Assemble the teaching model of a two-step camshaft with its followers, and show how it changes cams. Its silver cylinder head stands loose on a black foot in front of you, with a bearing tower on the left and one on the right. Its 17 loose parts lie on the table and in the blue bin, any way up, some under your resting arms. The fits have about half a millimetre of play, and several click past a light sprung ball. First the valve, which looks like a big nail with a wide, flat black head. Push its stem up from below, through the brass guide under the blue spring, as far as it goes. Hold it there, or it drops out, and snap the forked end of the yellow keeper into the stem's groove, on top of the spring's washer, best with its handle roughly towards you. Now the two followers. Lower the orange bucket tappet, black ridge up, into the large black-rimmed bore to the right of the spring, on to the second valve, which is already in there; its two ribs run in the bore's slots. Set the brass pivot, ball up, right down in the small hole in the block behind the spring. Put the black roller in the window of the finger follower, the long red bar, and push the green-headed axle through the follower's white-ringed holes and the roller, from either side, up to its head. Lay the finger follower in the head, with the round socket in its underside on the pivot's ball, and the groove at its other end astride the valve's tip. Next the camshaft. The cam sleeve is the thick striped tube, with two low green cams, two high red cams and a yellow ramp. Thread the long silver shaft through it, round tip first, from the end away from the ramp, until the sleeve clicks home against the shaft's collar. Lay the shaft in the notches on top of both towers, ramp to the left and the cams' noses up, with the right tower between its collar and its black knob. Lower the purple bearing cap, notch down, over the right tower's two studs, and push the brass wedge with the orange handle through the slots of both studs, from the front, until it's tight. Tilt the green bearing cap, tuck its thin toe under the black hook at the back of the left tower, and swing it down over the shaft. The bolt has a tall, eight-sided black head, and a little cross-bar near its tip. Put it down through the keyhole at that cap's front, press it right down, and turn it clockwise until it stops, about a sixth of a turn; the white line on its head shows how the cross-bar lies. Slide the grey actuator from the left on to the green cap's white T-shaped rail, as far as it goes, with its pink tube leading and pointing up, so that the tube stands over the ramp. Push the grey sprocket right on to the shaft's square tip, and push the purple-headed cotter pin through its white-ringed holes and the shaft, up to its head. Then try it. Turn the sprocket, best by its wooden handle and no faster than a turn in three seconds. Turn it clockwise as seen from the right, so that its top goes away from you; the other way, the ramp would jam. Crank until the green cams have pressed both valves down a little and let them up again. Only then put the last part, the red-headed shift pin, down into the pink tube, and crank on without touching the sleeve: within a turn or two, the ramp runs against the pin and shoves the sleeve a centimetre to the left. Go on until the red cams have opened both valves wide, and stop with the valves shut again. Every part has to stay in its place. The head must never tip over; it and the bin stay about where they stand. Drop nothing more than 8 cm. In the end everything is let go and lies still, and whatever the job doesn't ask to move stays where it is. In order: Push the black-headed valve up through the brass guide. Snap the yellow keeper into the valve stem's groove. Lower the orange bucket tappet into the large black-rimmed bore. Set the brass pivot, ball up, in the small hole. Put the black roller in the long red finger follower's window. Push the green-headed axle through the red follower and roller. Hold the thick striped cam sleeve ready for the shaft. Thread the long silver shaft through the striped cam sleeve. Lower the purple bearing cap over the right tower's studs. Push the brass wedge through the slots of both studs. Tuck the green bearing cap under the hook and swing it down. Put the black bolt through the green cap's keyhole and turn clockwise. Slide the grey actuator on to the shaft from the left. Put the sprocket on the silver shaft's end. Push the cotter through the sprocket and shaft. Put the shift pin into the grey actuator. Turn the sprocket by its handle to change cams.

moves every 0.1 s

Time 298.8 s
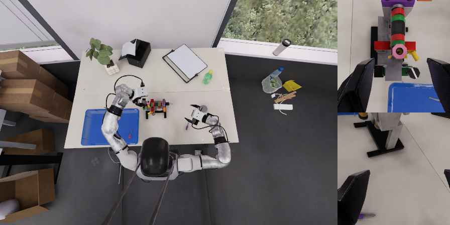C573 R534722320431553549537468587082e572693251 L469701328550586505511500401059e433674282

R530534508495494458500 L472481505504495493500
R529532508495494459500 L460486506510490482500
R528529508497493460500 L452491506514485473500
R528527508497493460500 L456498498515483468500
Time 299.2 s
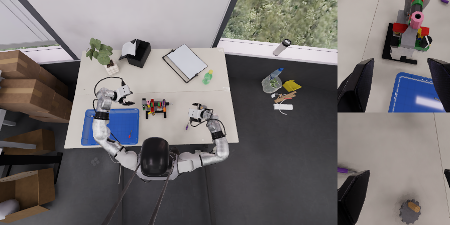C573 R542730324458581541511459591082e570694259 L451699331564573525531505405060e422677274

R528527508497493460500 L471497492517486469500
R528524509498493460500 L483500485517488472500
R528522509499492459500 L492502482516491474500
R528521509499492458500 L498501480515493477500
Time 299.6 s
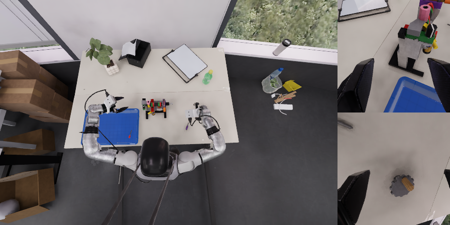C573 R549739327495593536482464591082e568696266 L441703325575546547550507414060e412683258

R527520511499491458500 L500503481514493479500
R528518511499491457500 L501507481511493481500
R528516512500491457500 L501509481509493483500
R529514512501492459500 L500510480508493484500
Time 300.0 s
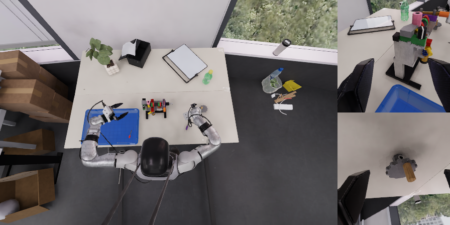C573 R556746330535587536456481588082e563699273 L440707318578524558559506419060e411682250

R526512512501492462500 L499512479508492485500
R519507511501494471500 L499512481507492487500
R515503508501495478500 L499511482506493489500
R511498506502498488500 L499508486504495492500
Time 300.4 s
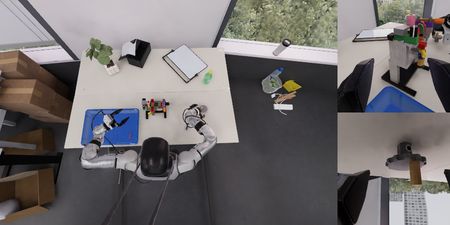C573 R562751332557573539446498584082e560703276 L440712312575509565565503424060e411683248

R505496505502499494500 L499507489502496494500
R502495504502500497500 L499504494501497497500
R501495504e498494503 L499503497
R501495504e499494503 L499503499
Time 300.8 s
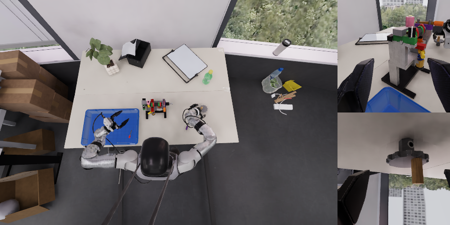C573 R563750332559570539446499584082e559703277 L440712310574505567567503426060e411683248

R501497502 L499504498
R502499501 L500504498
R501498501 L499503498
R501498501 L499502499
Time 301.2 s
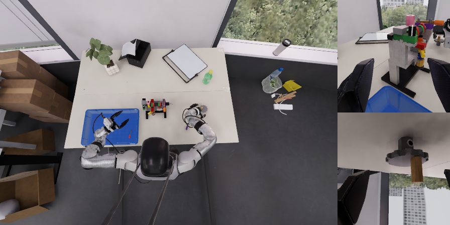C573 R563750332560570539446499584082e559702277 L440713310574505568568503426060e411683248

R500498501
R500498501
hold
hold
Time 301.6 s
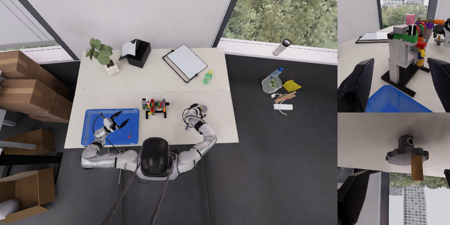C573 R563750333560570539446499584082e559702277 L439713310573505568568502427060e411683248

hold
R506508506
R512516511500499501500
R516520512
R514521508
